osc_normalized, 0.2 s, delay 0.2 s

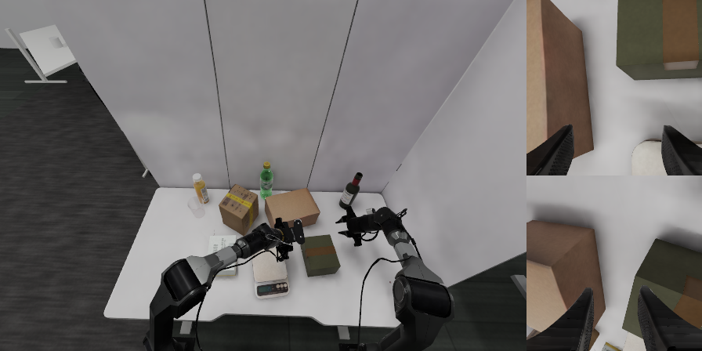R 411 -278 150, 36 38 -86, -86 -22 -46, 30. L 357 -68 145, 38 -39 -84, -92 -19 -34, 61. Camera -42 19 956, 66 2 -75, 4 -100 1

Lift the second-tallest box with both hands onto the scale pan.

[0.154, 0.045, 0.004, 0.004, -0.044, 0.032, 0.38, 0.120, 0.117, 0.026, 0.050, -0.056, 0.056, -0.22]
